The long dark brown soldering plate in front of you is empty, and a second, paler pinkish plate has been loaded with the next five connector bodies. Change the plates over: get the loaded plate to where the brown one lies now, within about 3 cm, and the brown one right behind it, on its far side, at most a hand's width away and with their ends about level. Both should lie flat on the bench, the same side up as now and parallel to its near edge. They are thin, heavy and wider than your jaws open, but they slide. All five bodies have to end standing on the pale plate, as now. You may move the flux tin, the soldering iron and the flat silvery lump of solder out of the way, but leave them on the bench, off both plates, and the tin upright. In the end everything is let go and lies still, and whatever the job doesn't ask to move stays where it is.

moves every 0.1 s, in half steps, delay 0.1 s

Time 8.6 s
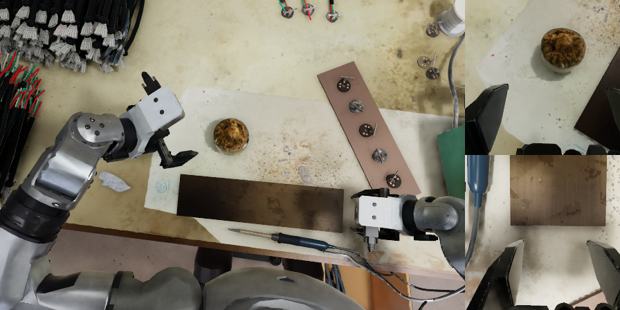C579 R553650253455589504509500600054e590599212 L478626289557579523541497409082e433587237

R500516498 L548532505502516510500
R500510498 L532520507502510508500
R501510496 L514506505503504505500
R500508498 L505498505
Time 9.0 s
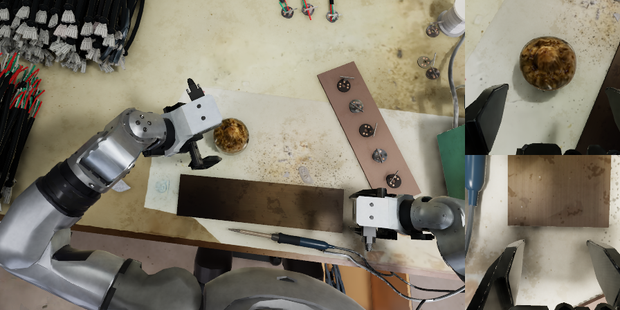C579 R553651254455589504507500600054e590600212 L486633288555582516532497405082e435592246

R499508496 L499494506
R499510496 L501492506
R501510496 L501492506
R501510498 L503492503
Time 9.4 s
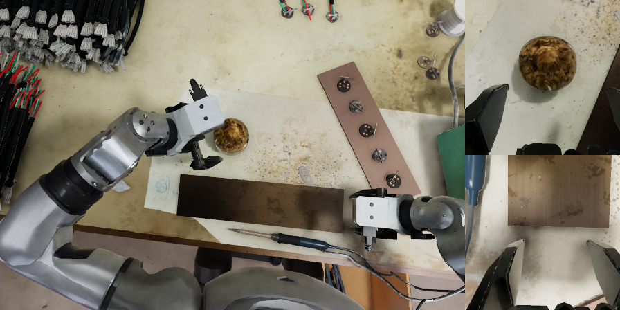C579 R553651254455589503507500600054e590600212 L487633288554582515531497405082e435592247

R501508498 L503494503
R501510496 L502496501
R499510496 L502496501
R499508496
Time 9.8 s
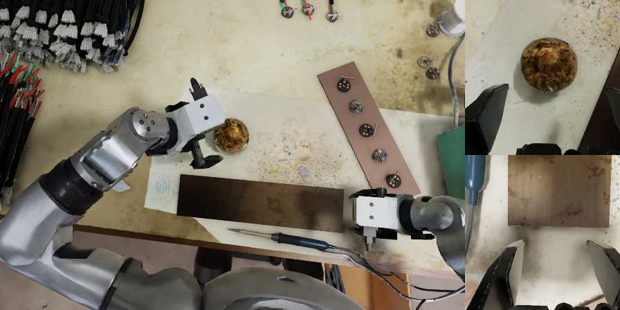C579 R553651254455589503507500600054e590600212 L487633289554582516531498405082e435592247

R501510496
R501510498
R501508498
R501510496 L507518503
R499508496 L512534506
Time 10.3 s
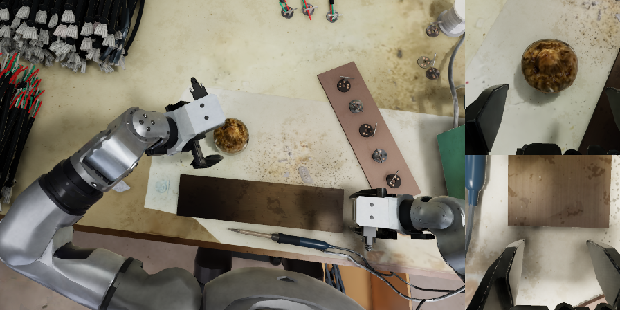C579 R553651254455589503507500600054e590600212 L487633289554582517531499405082e436592247

R501508498 L520556506
R501510498 L521568510
R501510498 L525564511
R499508496 L526556513
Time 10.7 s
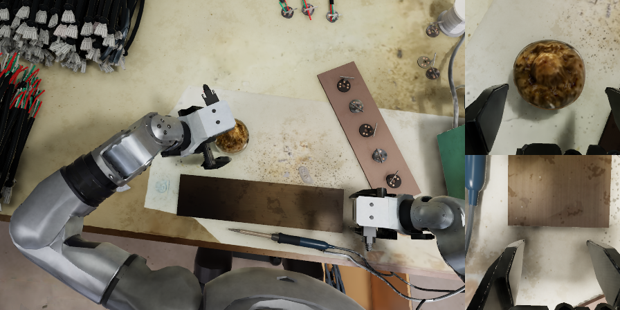C579 R553651254455589503507500600054e590600212 L491642290555582516530498405082e437596251

R499508496 L519542512
R499508496 L514534509
R501510498 L505520505
R501510498 L500510500
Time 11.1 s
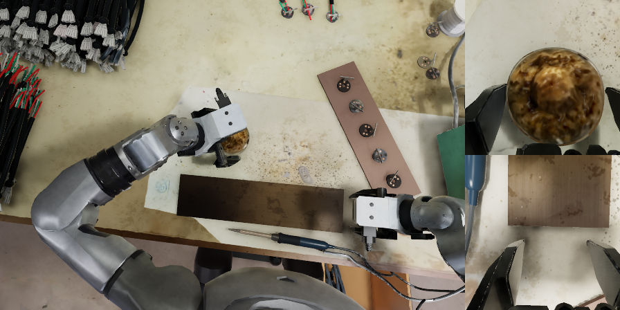C579 R553651254455589503507500600054e590600212 L496649292555582517530499405082e439601254

R501510498 L496506499
R501508498 L498504499
R501508496 L498504499
R499508496 L498504499
R500508498 L498504499
R501510498 L498502499
R501510498
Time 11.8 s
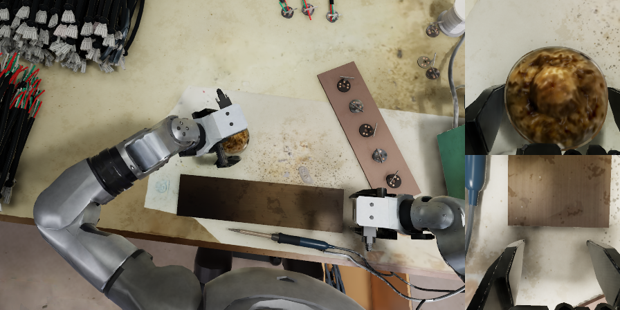C579 R553651254455589503507500600054e590600212 L496649292554582517531499405082e440601255

R501508498
R501508496
R499508496
R501508498
R501510498 L500500500500500500479
R501510498 L500500500500500500479
R499508496 L500500500500500500489
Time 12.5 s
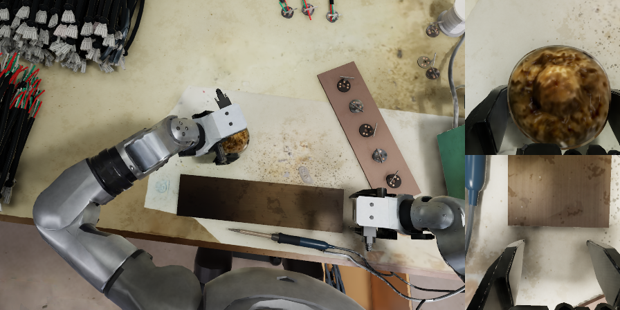C579 R553651254455589503507500600053e590600212 L495649292554582517531499405072e439601255

R499508496 L500500500500500500490
R499508496 L500500500500500500490
R501510498 L500500500500500500491
R501510498
R501510498
R501508496 L499480504500498498490
R501508498 L500460508500496498490
R501508498 L499460549501494496490
R501510496 L499472584503492493490
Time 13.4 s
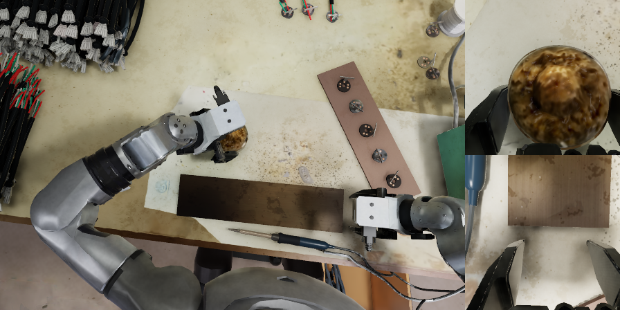C579 R553651254455589503507500600053e590600212 L495646293554582517532499405072e440600255

R501510496 L491488609503488495490
R499508496 L487494610503488497490
R501508498 L487506585504492499490
R501510498 L488516562504494501490
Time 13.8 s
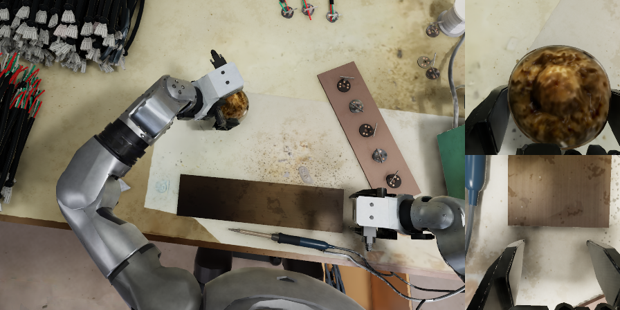C579 R553651254455589503507500600053e590600212 L495645310556581520537497407072e446602262

R501510498 L493520532
R501510496 L500520516
R499508496 L503512505
R499508496 L505502503
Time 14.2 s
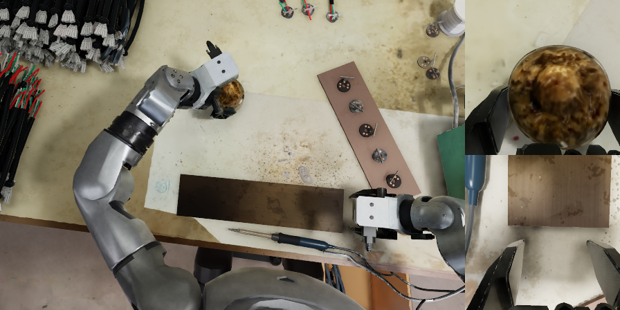C579 R553651254455589503507500600053e590600212 L493649315555581522539498408072e450604264

R501510498 L504502501
R501510498 L504502501
R501510498 L504502499
R499508496 L504502499
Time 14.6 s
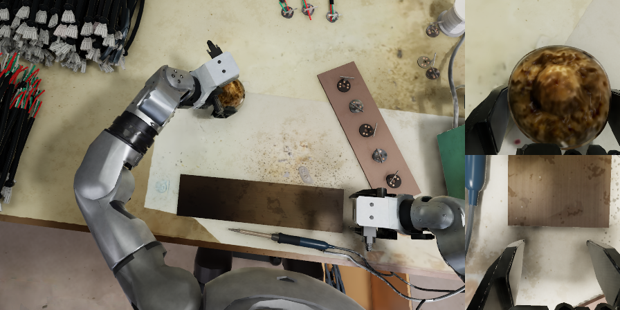C579 R553651254455589503507500600053e590600212 L493649315555580522539499408072e450604264

R499508496
R501508496
R501510498
R501508498
R501510498
R501508498
R501510498
R494504499 L500500498500500500514
R488500501 L500500498500500500511
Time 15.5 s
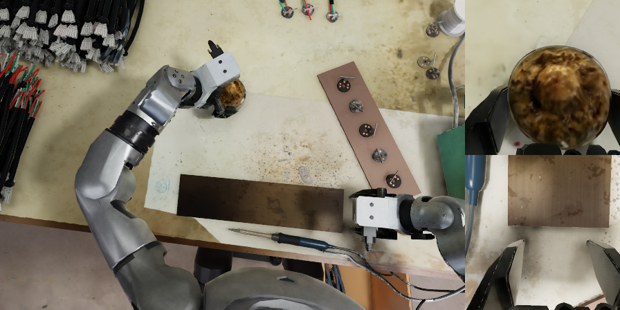C579 R553651254455589503507500600053e590600212 L493650315555580522539499408073e450604264

R482500502 L493478497501500498508
R475498500 L485452497
R475498498 L480430492
R476500495 L479418489
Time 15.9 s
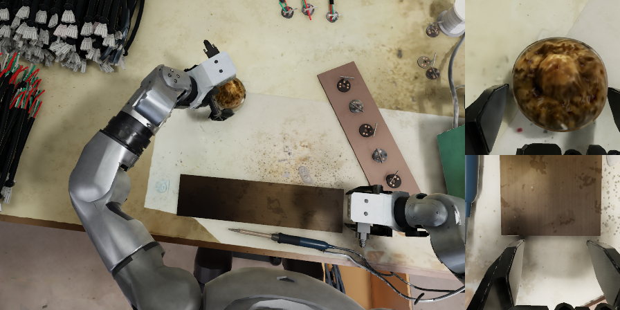C579 R551651255456590505509499600053e590602214 L491648315554581522539499408081e449603264

R480502492 L480420484
R471504492 L481440474500514502500
R468504493497500505500 L483458463501528506500
R461504493497500505500 L482480457503538512500
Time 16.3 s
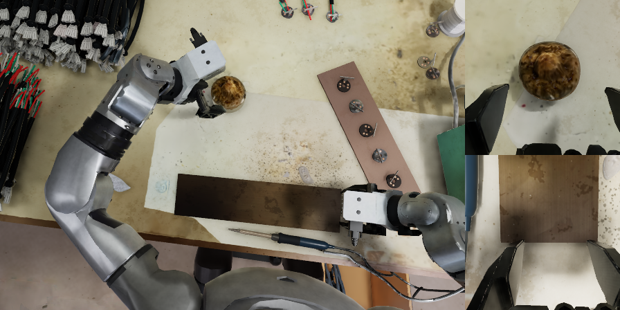C579 R547650256457590506509498600053e590603217 L487635311555581520535499406081e445596260

R461506493495500505500 L483494453503542514500
R459508491495500505500 L484500450504544516500
R463508492 L486500450506546515500
R465508490 L484502450506546515500
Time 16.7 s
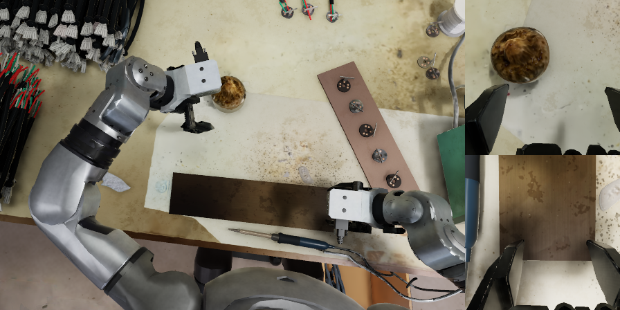C579 R541650257454589507509498600053e589607221 L484634302552585507511501401081e442594258

R500500500500500500500 L500500500500500500500
L500500500500500500500
R512500499
L497494495
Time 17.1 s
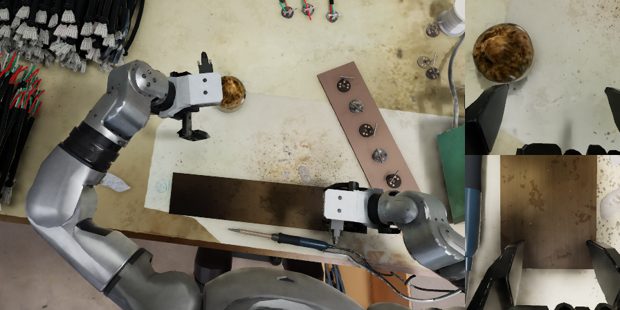C579 R540650257454588506509498600053e588608223 L484635299549587502502501400081e442594257

L498496500
L498496500
L498496500
R508492498499500494500 L492498483503516505487
